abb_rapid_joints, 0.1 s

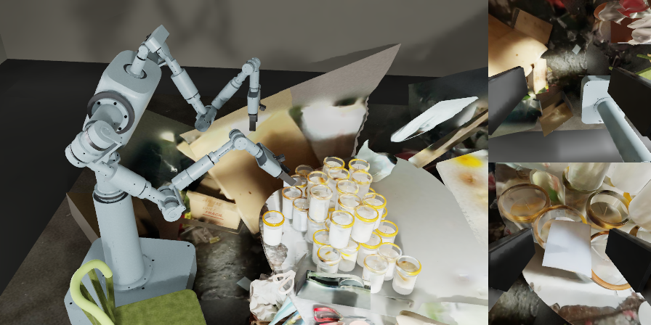R joints 160 -108 -110 -77 -9 76 7, 637 1 151, 70 16 -70, 29 -96 6, 80. L joints -147 -90 101 -114 -11 141 -17, 457 401 161, 0 -3 -100, -2 -100 3, 88. Camera 615 -1624 1325, -8 82 -56, 100 10 0
T_ROB_R: MoveAbsJ [159.9,-107.6,-109.9,-76.9,-9.1,76.2,6.7], vmax, fine, tool0;
T_ROB_R: g_MoveTo 79.7;
T_ROB_L: MoveAbsJ [-146.8,-90.1,100.9,-114.4,-10.8,141.4,-17.2], vmax, fine, tool0;
T_ROB_L: g_MoveTo 87.6;

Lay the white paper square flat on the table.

T_ROB_R: MoveAbsJ [160.2,-106.2,-111.0,-77.4,-7.2,76.7,7.0], vmax, fine, tool0;
T_ROB_R: g_MoveTo 80.0;
